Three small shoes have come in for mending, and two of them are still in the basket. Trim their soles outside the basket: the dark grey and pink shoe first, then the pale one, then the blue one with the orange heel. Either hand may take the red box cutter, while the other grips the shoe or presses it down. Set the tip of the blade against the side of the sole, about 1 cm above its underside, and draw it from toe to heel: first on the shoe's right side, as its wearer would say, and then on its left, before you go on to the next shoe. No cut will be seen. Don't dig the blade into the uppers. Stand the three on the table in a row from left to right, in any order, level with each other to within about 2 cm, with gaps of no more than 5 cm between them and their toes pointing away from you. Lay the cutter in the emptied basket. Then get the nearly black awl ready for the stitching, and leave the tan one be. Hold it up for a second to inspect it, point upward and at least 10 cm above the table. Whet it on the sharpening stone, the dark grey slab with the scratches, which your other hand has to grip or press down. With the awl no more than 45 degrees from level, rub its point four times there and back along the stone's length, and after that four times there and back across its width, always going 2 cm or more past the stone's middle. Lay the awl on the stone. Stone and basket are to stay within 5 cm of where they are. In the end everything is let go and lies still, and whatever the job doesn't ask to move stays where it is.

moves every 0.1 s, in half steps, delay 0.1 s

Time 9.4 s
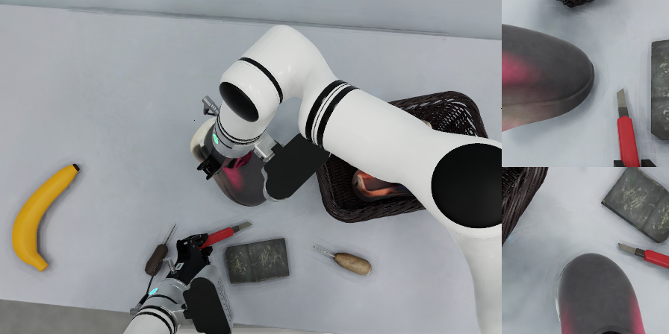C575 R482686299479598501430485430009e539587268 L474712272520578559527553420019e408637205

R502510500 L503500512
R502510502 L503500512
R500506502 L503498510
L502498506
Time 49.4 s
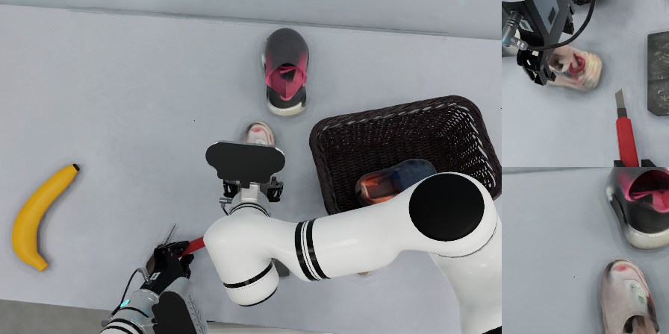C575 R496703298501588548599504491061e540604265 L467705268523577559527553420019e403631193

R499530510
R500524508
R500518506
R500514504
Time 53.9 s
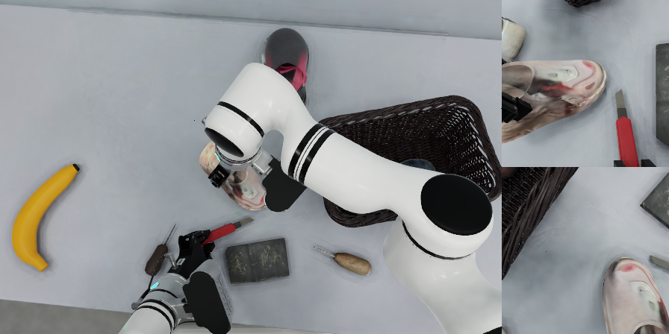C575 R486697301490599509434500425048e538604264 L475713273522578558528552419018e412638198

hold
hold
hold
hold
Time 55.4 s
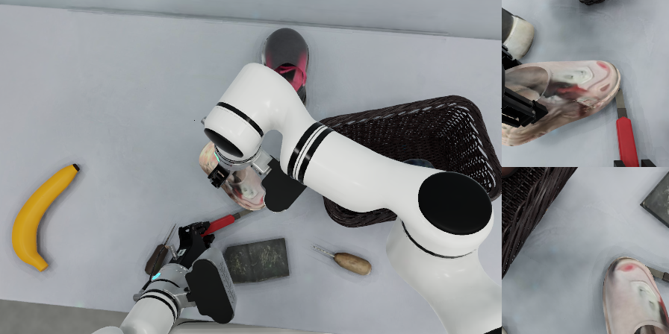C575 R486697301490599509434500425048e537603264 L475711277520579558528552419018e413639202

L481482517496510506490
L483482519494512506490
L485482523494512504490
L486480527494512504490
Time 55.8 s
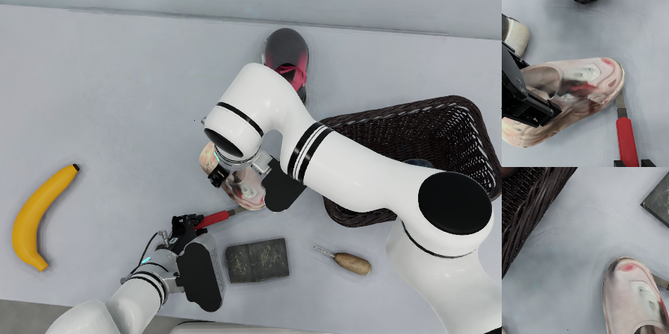C575 R486697301490599509434500425048e537603264 L472708280522582552520549415018e407636211

L481478525498506504490
L479476525
L479478521
L477478521
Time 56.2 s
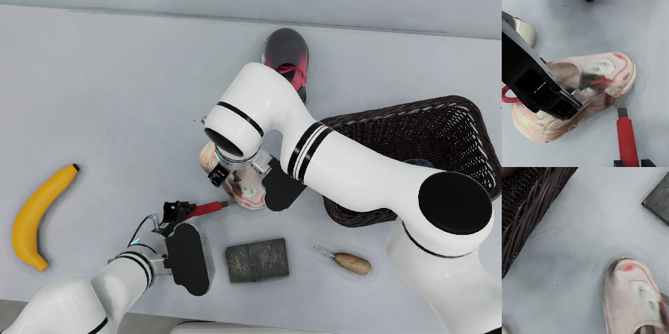C575 R486697301490599510434501425048e537603264 L469704284522584550516547413018e403632219

L477480519
L477480519
L479478519
L477478521
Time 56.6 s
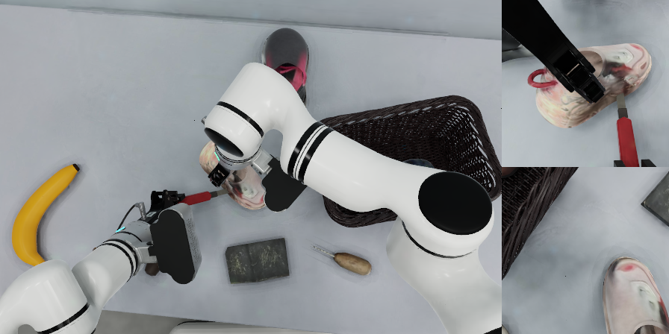C575 R486697301490599510434501425048e537603264 L464700288522584550516547413018e398628222

L477478521
L479478521
L481478521
L481478523
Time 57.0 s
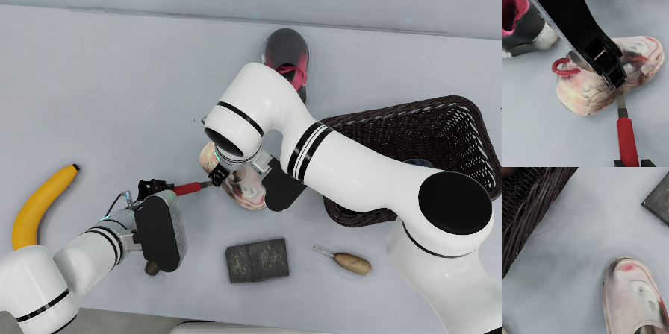C575 R486697301490599510434501425048e537603264 L460697291522584550516547413018e395624224

L477476523
L477476523
L477476521
L479478521
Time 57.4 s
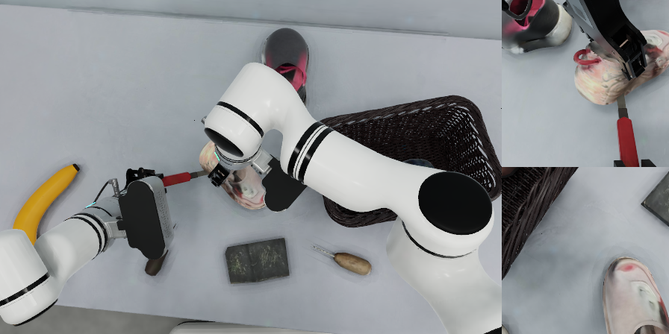C575 R486696301490599510434500425048e537603264 L457693294523584549516547413019e392620226

L480478527
L484480529
L481480515
L476478501
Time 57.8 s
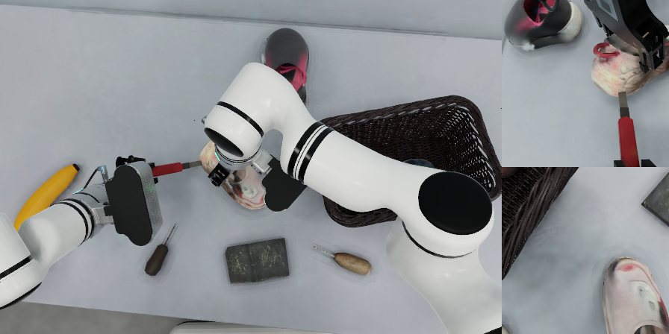C575 R486697301490599510434500425048e537603264 L453689298522584550516547413019e390615228

L473484488
L473486488
L483492491
L492500496
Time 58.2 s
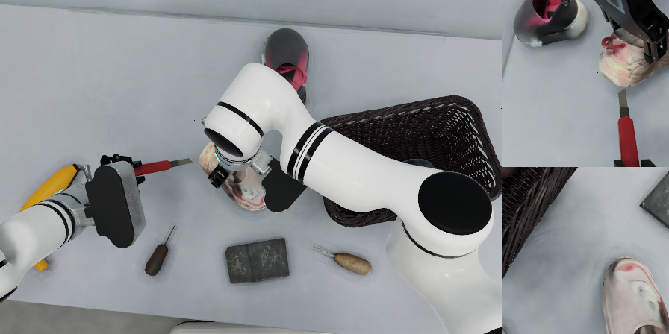C575 R486697301490599509434500425048e537603264 L449685297522583550516548414019e386611226

hold
hold
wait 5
R502484500500498500490 L501510510496496496490
R504468500500496500490 L499520520492492492490
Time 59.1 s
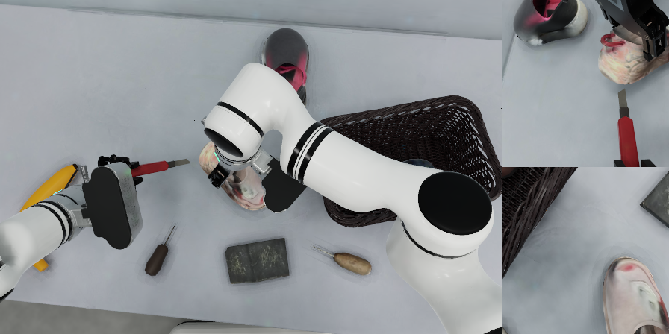C575 R486696301490599509435500424048e538603265 L448686297522584550517547413019e386611226

R520466503500478498490 L478530529492488494490
R534470502502462496490 L456536533494484496490
R548478503502452494490 L436540528494484502490
R550484503502444494490 L429538524496486504490
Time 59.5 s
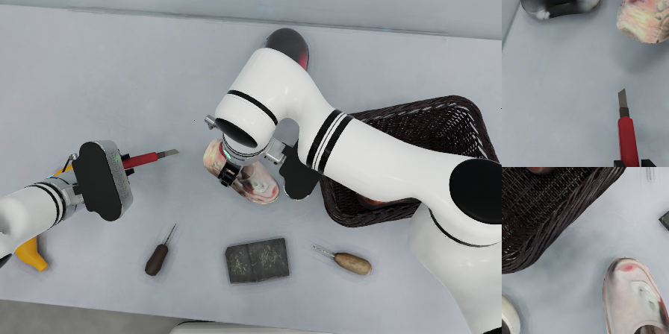C575 R491690301490599508459503409048e544600267 L439694303519586547527541413019e387611228

R544488505504444494490 L433534520496486504490
R536490504504442496490 L441532518496486504490
R520494505504442496490 L465526518496486502490
R510498507506444496490 L487520519496488498490
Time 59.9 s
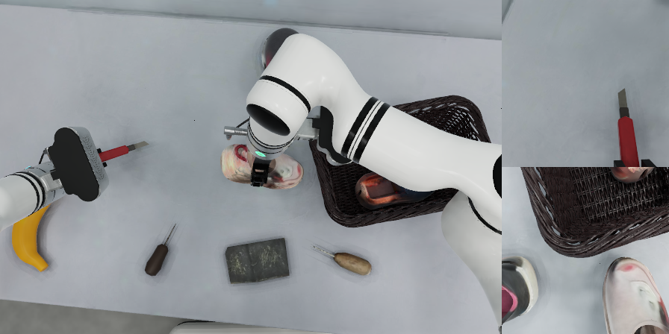C575 R498688301490599506498506400048e550598268 L427700307512588546534540415019e387611228

R492502508510442497490 L513512519496488494490
R481502511512442497490 L525508521496488494490
R473506512512442495490 L545504523495490490490
R469510512514442495490 L551502523495490488490
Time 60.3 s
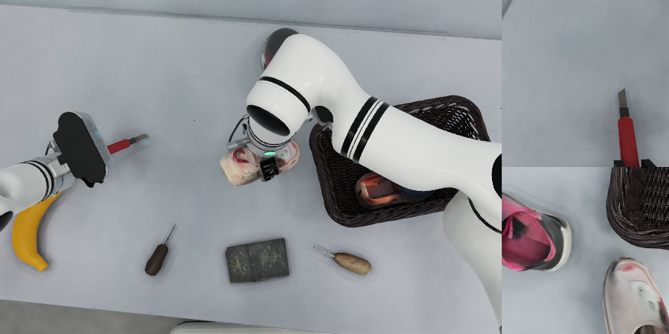C575 R496688304490599509542513410048e549598268 L429703310510589544543536417019e390614232

R473514512516444495490 L557502523495492484490
R477516509518444495490 L559504522493494482490
R485520509522444493490 L558504525493494482490
R490524509521444491490 L558504525495494482490
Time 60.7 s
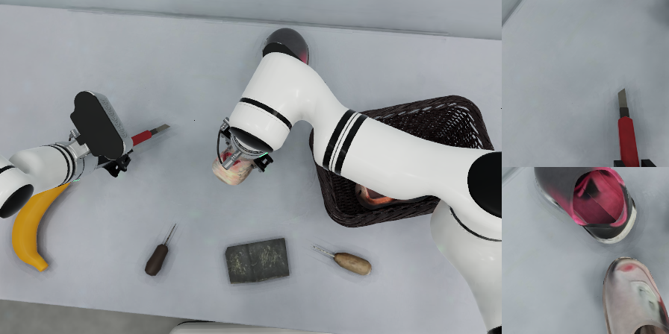C575 R491692307488597519580521444048e547599268 L440705315518590540552525419019e396617239

R498528506523444489490 L553508523495494480490
R502530506525446488490 L551510523493494480490
R510532503525446486490 L548510525493494480490
R516532507527448484490 L548512525495496478490
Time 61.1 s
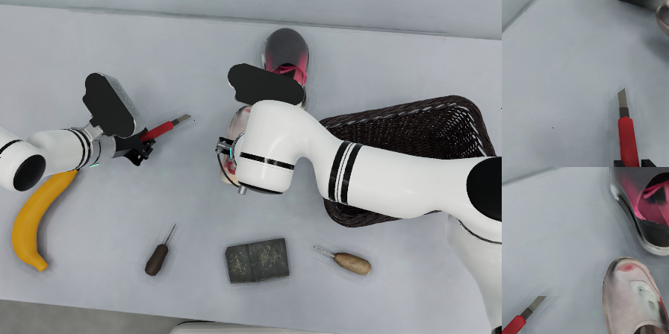C575 R491697308487594531596519481048e549602267 L448707319527589537558516420019e401619243

R516534503525454484490e524526493 L543514519495496480490
R514532501521458487490e521530491 L541516516493494482490
R512532495513470489490 L539514510495496486490
R510530497510480491490 L536512504497498488490
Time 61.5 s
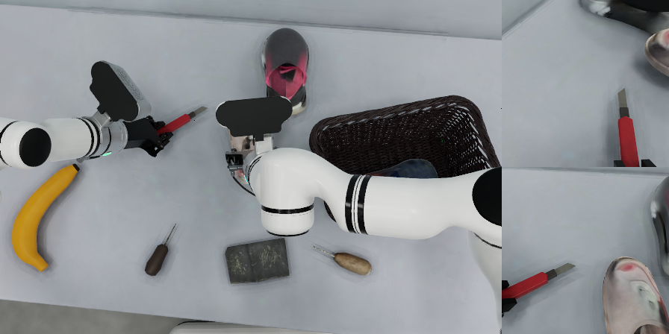C575 R494703310485589542598509516048e553606266 L455710323537587534562505421019e407621247

R504522500506488496490 L530510498498500492490
R502518498502494498490 L524510497
R502514500 L522508497
R500512500 L518506495
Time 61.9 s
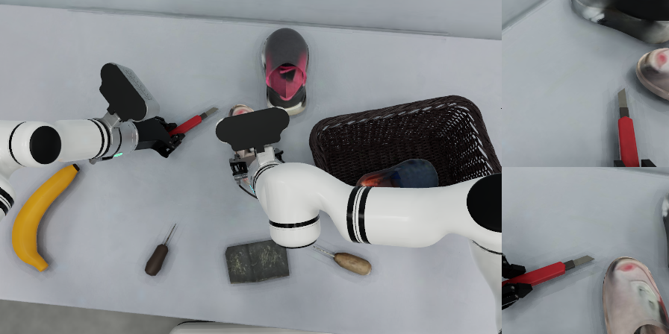C575 R495708310484588544597505524048e554608265 L460713322540585533562501422019e411623247

R500510500 L514506495
R502510500 L514506495
R502506500 L510504495
L506502498
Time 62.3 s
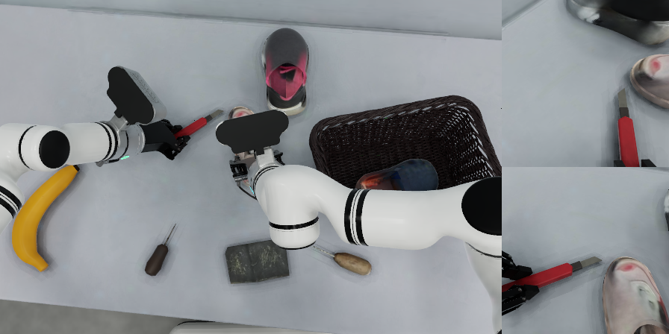C575 R495709309484588544597505525048e553609265 L462714322540585534562502422019e411624247

hold
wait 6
L504500498
L510500495
L514500495
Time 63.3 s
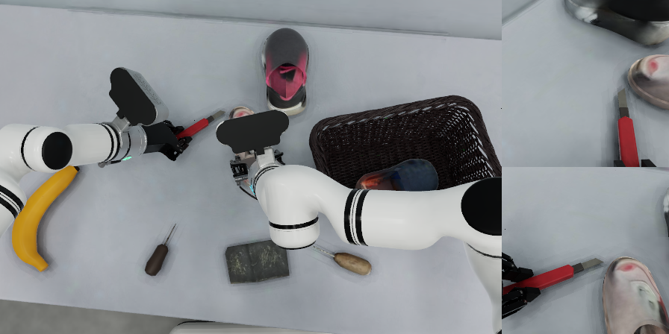C575 R495709310484588544597505524048e553609265 L463714321540585533562501422019e412624247

L512502493498500500490
L510502493
L512500495
L507500486500492500490
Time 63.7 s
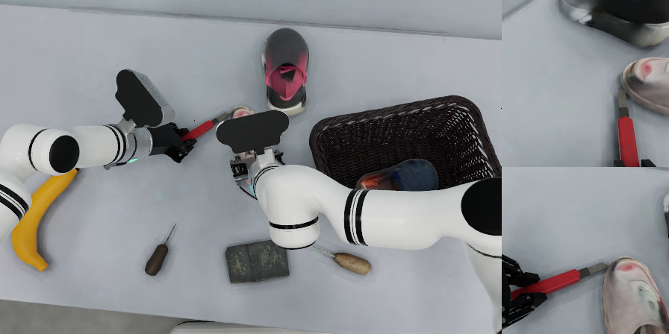C575 R495709310484588544597505524048e553609265 L465714320540586533563501422019e412625247

L504500474500484500490
L502502464500480502490
L504504460500478502490
L511504457500478502490
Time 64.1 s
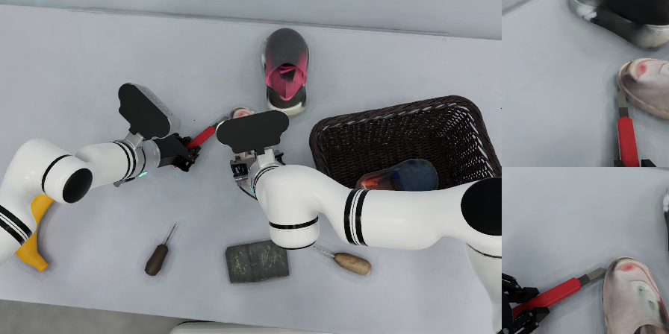C575 R495709310485588544597505524048e553609265 L467714316535585538573500431018e410627241

L517504453498474502490
L517502455500484500490
L516502461
L512504463498496500490
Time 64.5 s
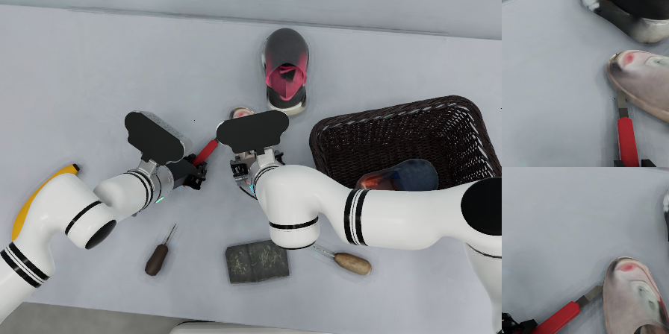C575 R495709310485588544597505524048e553609265 L470714307529586543582501443018e411633232

L512502463
L514502463500498500490
L514502463500496498490
L514502463
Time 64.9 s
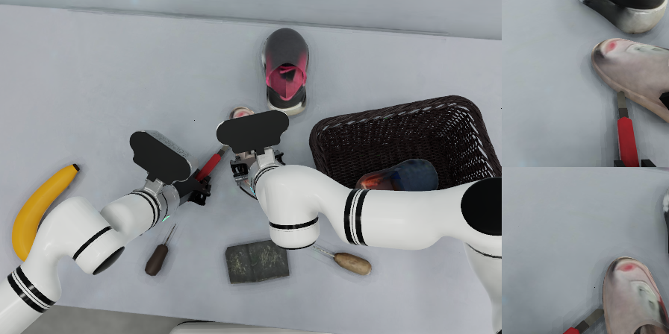C575 R495709310485588544597505524048e553609265 L472714301528586544583502444018e412636227

L512502465
L512500465
L512500465
L512502467
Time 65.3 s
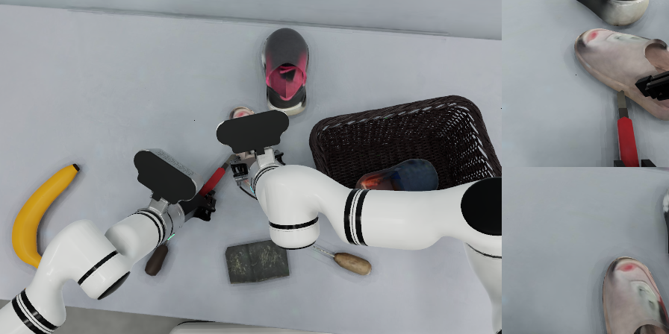C575 R495709310485588544597505524048e553609265 L474714294528586544584501445018e412638221

L512502467
L512500467
L512500467
L512500467e497500486
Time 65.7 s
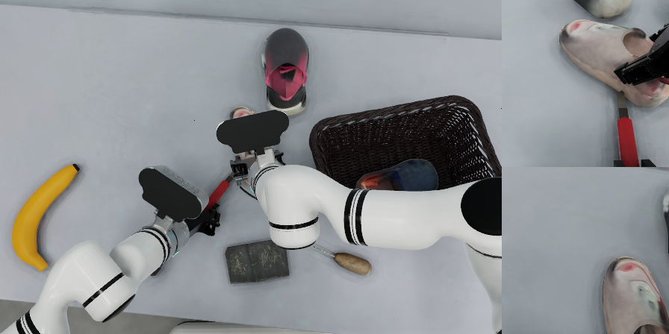C575 R495709310485588544597505524048e553609265 L476714288528586544584501445018e413639216

L512500467e497500486
L514500469
L518500467
L504498470
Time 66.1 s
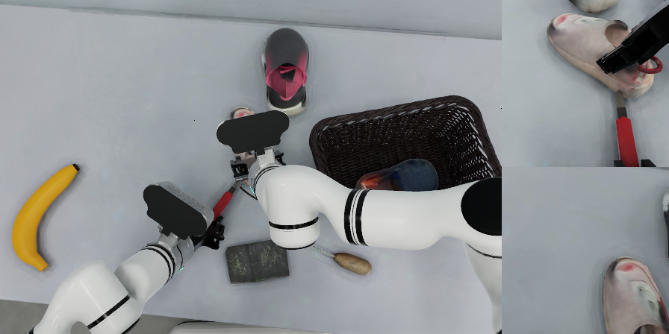C575 R495710309485588544597505524048e553609265 L478714282527586544584502445018e413640213

L489494477
L475494483
L475494483
L485498489
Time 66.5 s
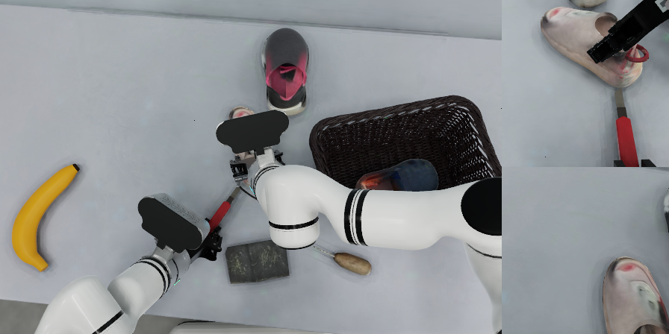C575 R495709310484588544597505524048e553609265 L476712278528585544584500445018e411639209

L494502494
Le494496506
Le494496508
hold
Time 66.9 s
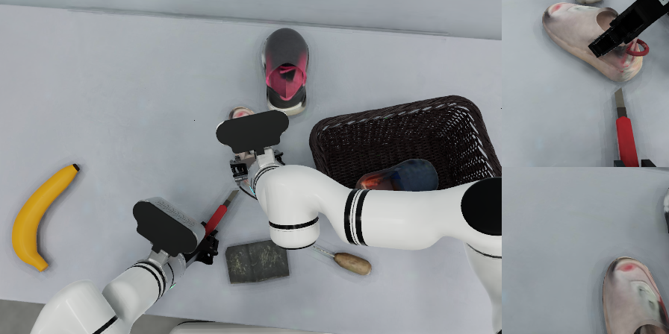C575 R495709310484588544597505524048e553609265 L475712277528586543584500445018e410638209

hold
hold
R500484500 L496496496502506506490
R500470500 L492494492507512510490
R499436512502504500490 L485490489511516513490
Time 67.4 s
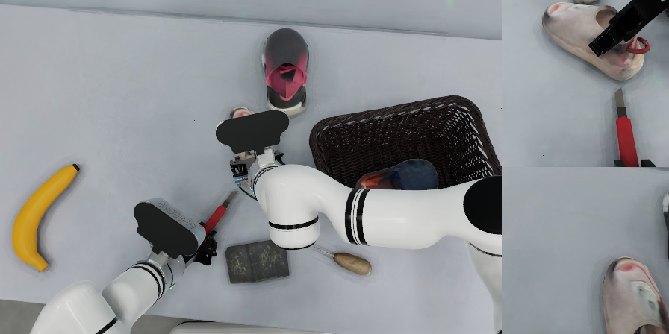C575 R495707309484588544597505524048e554606266 L475712276527585544581505441018e409637209

R499410522504508500490 L479488483511518517490
R508394540506510500490 L479488483511518517490
R523392547506512500490e523452513 L481488485511516515490
R554412561506514500490e543464507 L479490483511518517490
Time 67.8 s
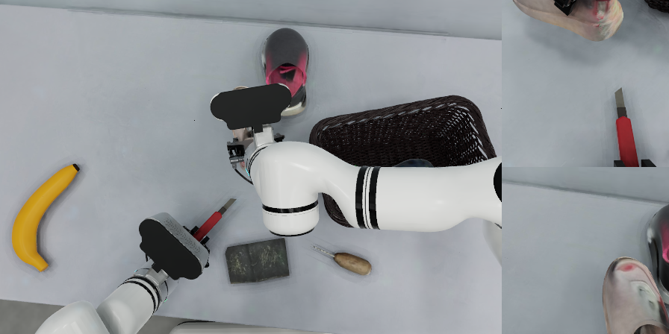C575 R496687315488587547598505517048e557597268 L471709273523584548571519432018e406636207

R578438563502516500490 L479490483511522519490
R604466568502518500490 L479490485513522521490
R609482574502518502490 L481490487513522521490
R612514571500518500490 L483492485513522517490
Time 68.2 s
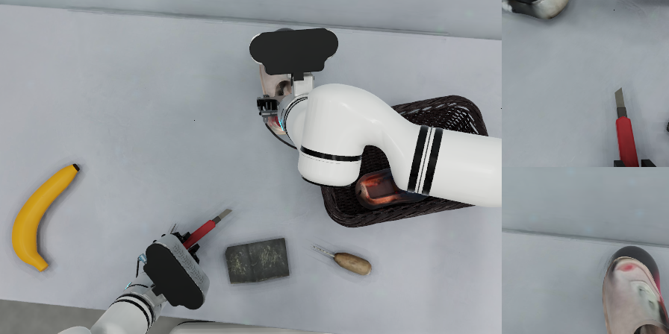C575 R511678327491587549599505509048e565593269 L468707271520583552557534425018e403634205

R605532574502518502490 L481494487513520517490
R584554561502516502490e519548485 L481498487509516515490
R567568554502516502490e499558486 L487496489507512512490
R540574536500510502490 L489496491507510510490e498494474
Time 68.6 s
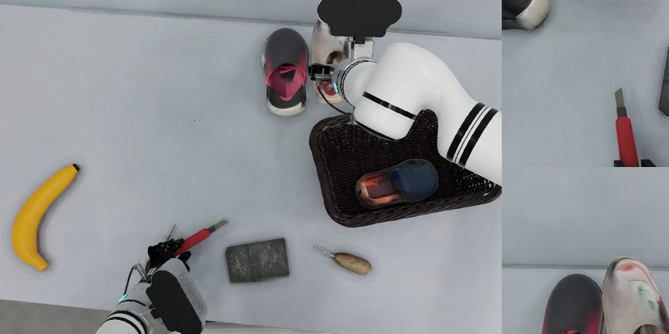C575 R530685341497585552600505498048e572597267 L465705268518580557541546421018e401632202

R528568526500508502490 L489498491507510510490e500496470
R513558515 L489498491504506508490
R508552506 L492498492504508506490
R502544502 L494498494504508506490
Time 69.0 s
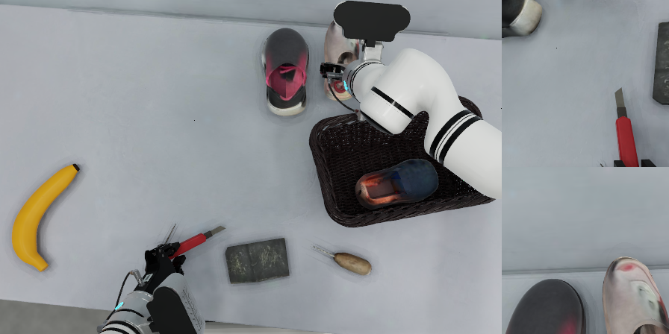C575 R535699347498585552600506494048e567606265 L463704267517579559532553421018e401631198

R502538500 L492498494502506506490e503496478
R500530498 L494498494502504504490e504498474
R500526498 L496498494502500502490
R500522498 L498500496
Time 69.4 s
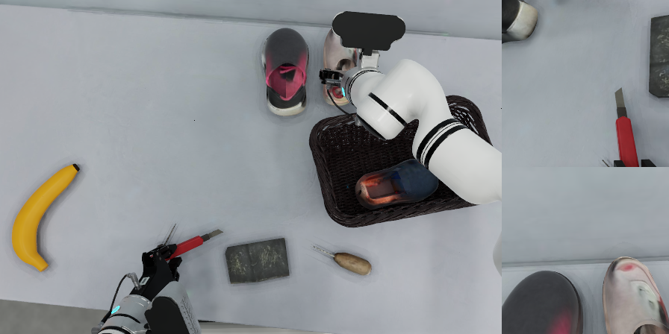C575 R536704347498585552600506493048e564610264 L462704266517578560527555421018e400630195

R498520498 L500500496500502502490
R498516498
R498512498 L498500498e507498482
R500510500 L498500498502502502490e507498478
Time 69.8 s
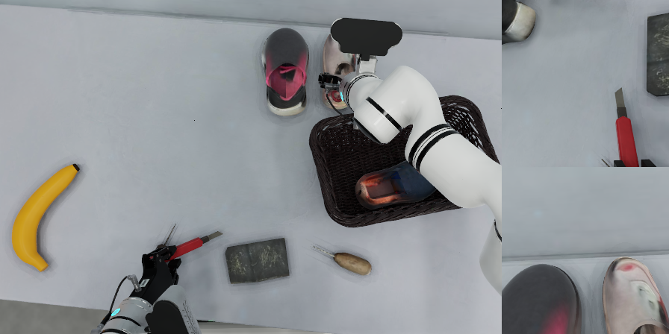C575 R536707347498585552600506493048e561612263 L462704266516578561525556421018e400630194

R500510500
R500508498
R498504498
hold
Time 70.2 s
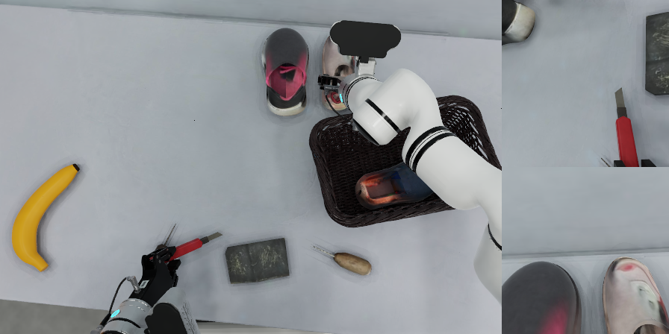C575 R536709347498585552600506493048e560613263 L462704265516578561525556421018e401629192

hold
hold
hold
hold
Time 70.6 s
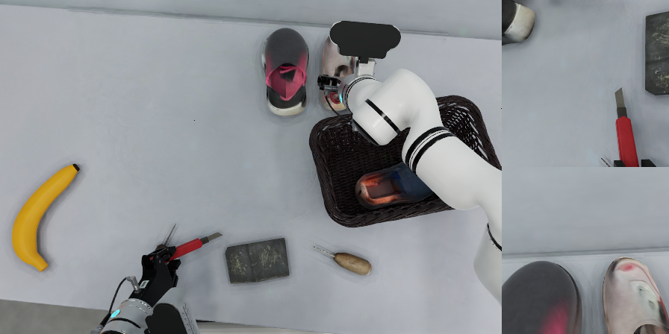C575 R535709347498585552600507493048e560613263 L462704265516578561525557421018e401629192

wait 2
R502500500500502500514
R500500500500502500511
R500488492500500500509
R501474484
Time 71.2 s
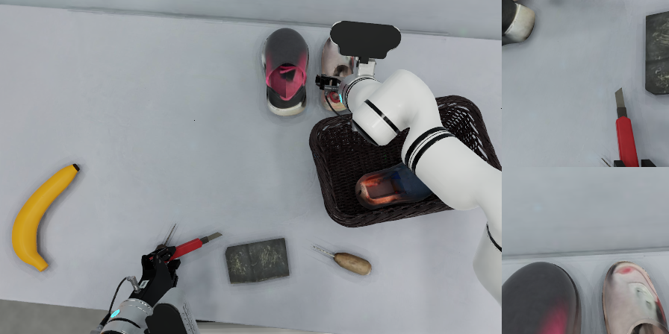C575 R535709347498585552599507492057e562612263 L462704265516578561525557421018e401629192

R506442472500504498500
R510418461500512498500
R508402463498532498500
R508398463496552498500
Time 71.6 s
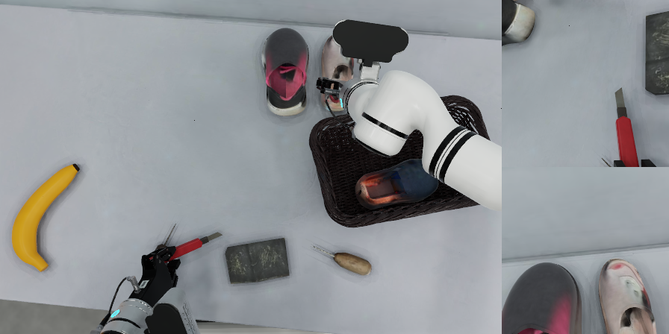C575 R536697339503586551598507482058e570606265 L462704265516578561525557421018e401629192

R501422446496556498475
R504454426494556498475
R510492401492556498484e466520500
R512514391494558498500e469538492
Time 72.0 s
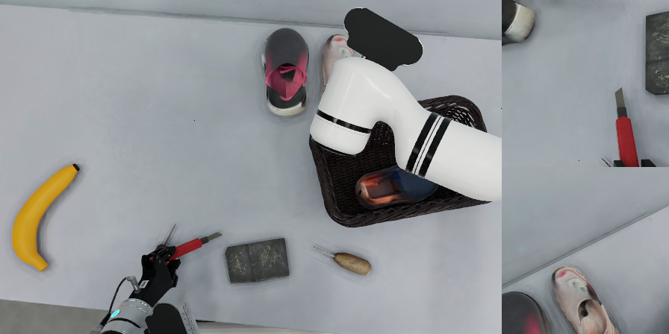C575 R539684326524588541581505442035e564600267 L462704265516578561525557421018e401629192

R514546395492558498500
R513560411492556500500
R512546427492550500500
R510526439492542500500
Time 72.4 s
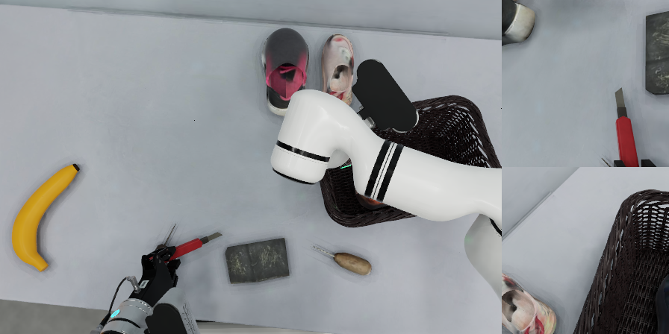C575 R542693305539590521546501411033e557608265 L462704265516578561525557421018e401629192

R506510460496530500500
R502502472498520498500
R501500486498510500500
R498498496
